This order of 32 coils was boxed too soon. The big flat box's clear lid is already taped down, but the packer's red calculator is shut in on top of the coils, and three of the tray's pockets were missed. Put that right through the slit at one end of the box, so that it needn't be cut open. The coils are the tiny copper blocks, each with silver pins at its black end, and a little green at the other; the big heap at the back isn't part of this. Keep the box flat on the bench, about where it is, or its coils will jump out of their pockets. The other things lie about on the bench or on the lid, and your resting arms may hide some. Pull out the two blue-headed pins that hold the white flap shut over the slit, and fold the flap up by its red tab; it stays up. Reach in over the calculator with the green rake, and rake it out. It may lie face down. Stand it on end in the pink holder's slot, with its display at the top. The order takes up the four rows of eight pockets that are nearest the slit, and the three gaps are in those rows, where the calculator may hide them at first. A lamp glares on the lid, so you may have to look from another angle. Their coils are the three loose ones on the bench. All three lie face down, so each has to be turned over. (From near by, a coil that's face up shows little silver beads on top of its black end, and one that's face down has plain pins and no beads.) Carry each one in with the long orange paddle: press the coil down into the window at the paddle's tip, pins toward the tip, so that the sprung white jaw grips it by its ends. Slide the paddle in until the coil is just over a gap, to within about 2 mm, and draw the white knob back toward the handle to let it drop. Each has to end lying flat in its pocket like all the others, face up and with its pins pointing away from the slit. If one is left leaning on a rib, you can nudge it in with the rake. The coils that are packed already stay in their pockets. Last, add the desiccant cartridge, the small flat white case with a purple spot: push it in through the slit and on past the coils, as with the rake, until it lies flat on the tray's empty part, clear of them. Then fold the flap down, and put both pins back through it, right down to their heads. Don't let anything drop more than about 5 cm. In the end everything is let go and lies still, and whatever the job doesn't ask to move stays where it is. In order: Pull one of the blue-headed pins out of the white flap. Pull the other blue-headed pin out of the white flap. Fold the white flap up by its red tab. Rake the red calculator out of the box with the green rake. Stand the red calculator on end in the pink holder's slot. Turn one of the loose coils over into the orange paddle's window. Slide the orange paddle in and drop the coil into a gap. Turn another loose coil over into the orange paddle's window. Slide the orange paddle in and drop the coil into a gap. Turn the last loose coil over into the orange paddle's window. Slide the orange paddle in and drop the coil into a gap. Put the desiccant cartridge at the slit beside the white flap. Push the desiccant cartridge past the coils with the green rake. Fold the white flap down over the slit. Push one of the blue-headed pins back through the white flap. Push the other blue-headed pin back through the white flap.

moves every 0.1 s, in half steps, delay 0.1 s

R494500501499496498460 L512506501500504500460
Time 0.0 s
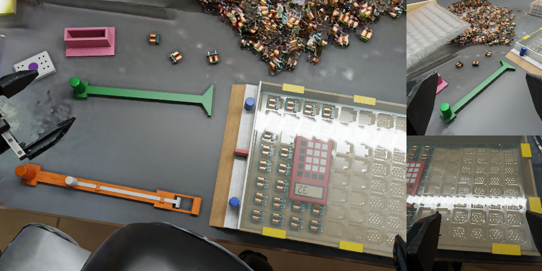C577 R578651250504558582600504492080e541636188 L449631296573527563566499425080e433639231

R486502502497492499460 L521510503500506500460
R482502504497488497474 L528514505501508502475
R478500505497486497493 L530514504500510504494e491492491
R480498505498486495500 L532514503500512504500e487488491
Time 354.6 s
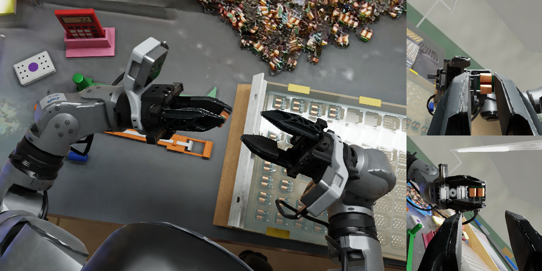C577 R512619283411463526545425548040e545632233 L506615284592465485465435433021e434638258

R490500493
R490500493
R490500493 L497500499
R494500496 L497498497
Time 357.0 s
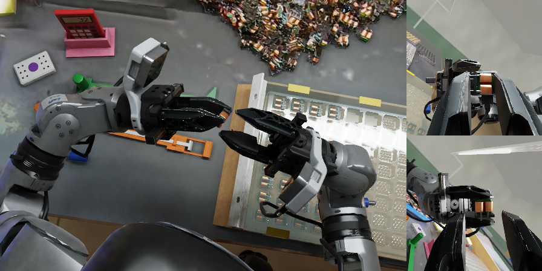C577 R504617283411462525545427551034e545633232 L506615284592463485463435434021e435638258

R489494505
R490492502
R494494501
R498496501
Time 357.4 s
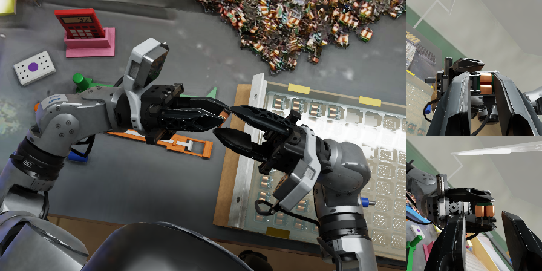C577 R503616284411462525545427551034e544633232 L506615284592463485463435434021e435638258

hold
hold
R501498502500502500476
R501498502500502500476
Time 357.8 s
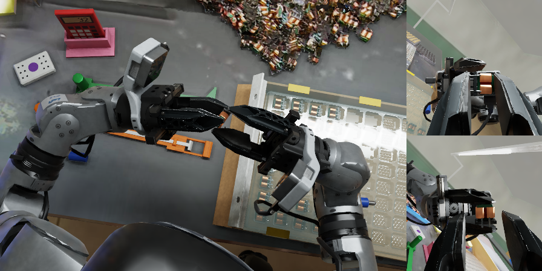C577 R502616284411462525545427551028e544633232 L506615284592463485463435434021e435638258

R500498500500500500487
R499500498499500498492
R499500498501500497492
R499500498501500497492
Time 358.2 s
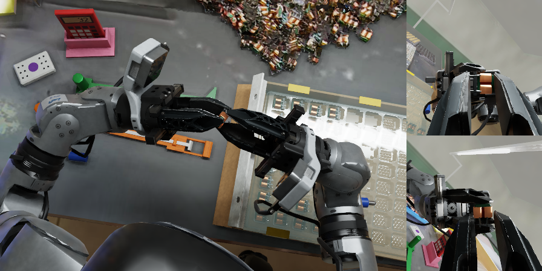C577 R503616284411462526546427551018e544633232 L506615284592463485463435434021e435638258

hold
hold
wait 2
L500502500500498500522
L500502500500500500522
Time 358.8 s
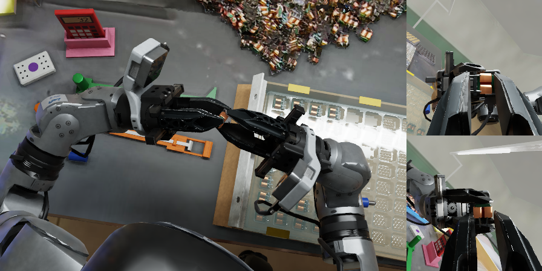C577 R503616284411462525545427551018e544633232 L506615284592463485463435434025e434638258

L500502500501500502513
hold
hold
hold
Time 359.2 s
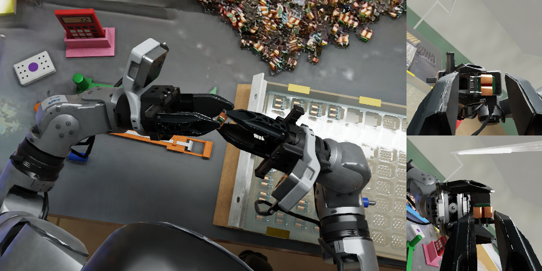C577 R502616284411463525545426551018e545633232 L505615284592463486463435434041e434638257

hold
L489504501
L477508504
L469512505
L468516508
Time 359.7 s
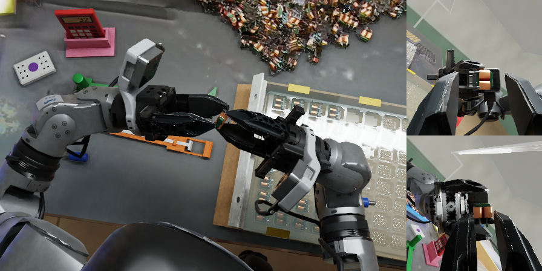C577 R502616284411463525545426551018e545633232 L503616284592464485463435434041e433637257

L470514507
R495504504494502496490 L471514509503500503500
R490508507490502492490 L471514509508502507500
R484512509485504487490 L471518509510502513500
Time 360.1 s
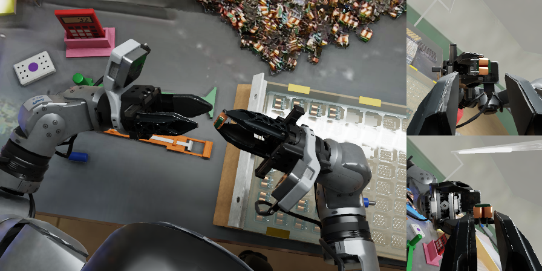C577 R502616284410464526544427551018e545633231 L498618285592465484463435433041e430636256

R483512510483504488490 L469520510510502513500
R486512508486504489490 L473516508509500511500
R488514508486502489490 L474516510509500511500
R490518507486502489490 L471516509510502513500
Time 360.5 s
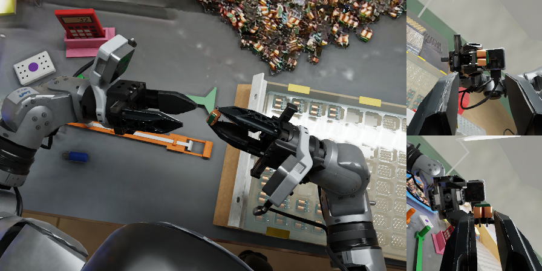C577 R500618286409473531540428556018e547633229 L494621286594473480467437430041e427632257

R489522505483504488490 L467518510513502514500
R491522504483504488490 L467520510513502514500
R493520503486504489490 L472516511510500513500
R493518503486504489490 L472516511510500513500
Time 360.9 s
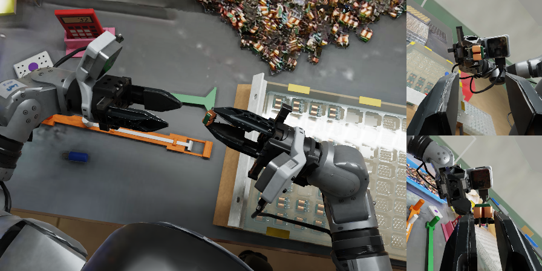C577 R499622286408483535536430562018e549632227 L489624287595482476470439427041e425629258

R493520503486504489490 L471518509512502512500
R493522503483504488490 L467520510513502514500
R494522505483504488490 L468520512513502514500
R495520504486504489490 L472516511510500513500
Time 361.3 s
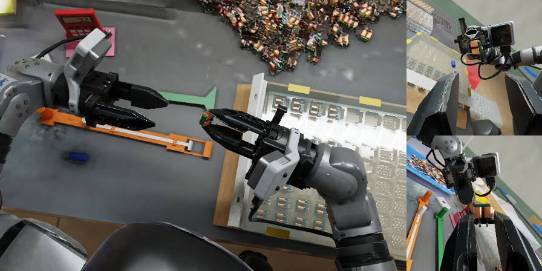C577 R498625287408493538532433567018e551632225 L484627288596491473473442423041e423626259

R497518503486504489490 L472516511510500513500
R497518503486504489490 L469516510513502514500
R497520503485504487490 L466518511514502516500
R495520504485504487490 L466518511514502516500e485468505
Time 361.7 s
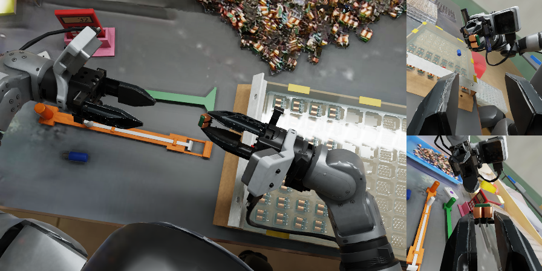C577 R498629287408503540529437572018e553631224 L480630289595501470475445420041e421623260

R495518504488504488490 L470516511512500512500e486468504
R497516503488504488490 L472514511511500510500
R497518503488506488490 L471514509510502508500
R497520503485506487490e500500500 L467516510513502514500
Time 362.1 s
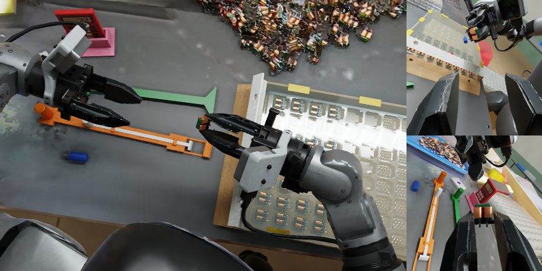C577 R497632287410514541526441577018e554630224 L475632290594510469478449417041e420618261

R497520503485504487490 L466520511512502517500
R500516504488504488490 L469516510511502515500e492470506
R500516504488504488490 L469516510511500515500e492468506
R500516504488504488490 L469516510512500512500
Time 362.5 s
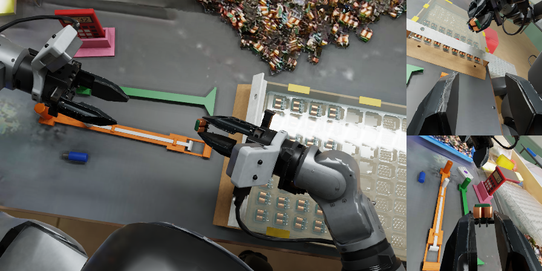C577 R497636287412524541524446581018e554629224 L470636291592521467480453414041e419615261

R499520503485504487490 L470516511514500511500
R501522502484506485490 L466516513513502514500
R502518504487506486490 L469516510511502515500
R502518504488504488490 L472514511511500510500
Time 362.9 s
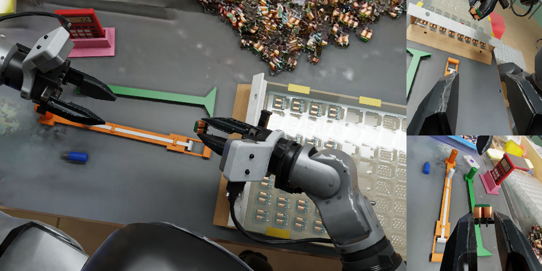C577 R496639287415534541522452585018e555628225 L465639292589531467482458411041e418610262

R500518504488504488490 L469516510511500510500
R500520504487504486490 L466516511513502514500
R499520503484506485490 L466516511513502514500
R499518503488504488490 L470514511509500511500
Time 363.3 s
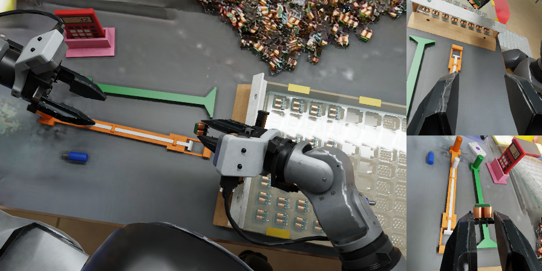C577 R497643288419543540520457588018e555627227 L461641293585540466481463409041e418606264

R499518503488504488490 L470512511512500512500
R499518503488504488490 L468514512512500512500
R499520503487504486490 L466516513515500513500
R499520503485504487490 L465516514514500516500
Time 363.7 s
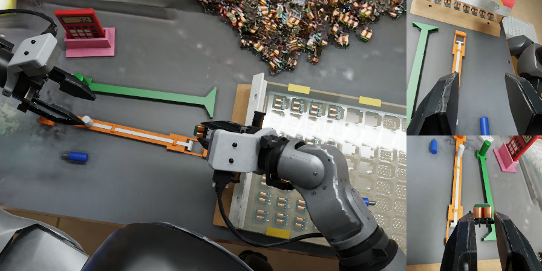C577 R496646287423552537519463591018e555626229 L456644294582547467482467407041e419603265

R500516504488504488490 L466514513514502516500
R502516504488506488490 L464516512512502517500
R502518504487506486490 L464516512514502516500
R499518503487504486490 L461518511515502518500
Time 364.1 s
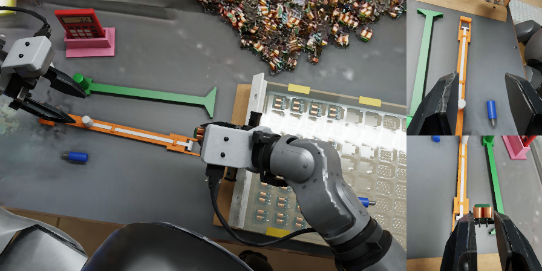C577 R496650287428561534519470593018e554624232 L452647295578555469482473405041e419603266

R500520504487504486490 L462518513515502518500
R502518504488506488490 L465516514512500517500
R505520506487506486490 L465514514512500517500
R504520505485506487490 L463516510512500517500
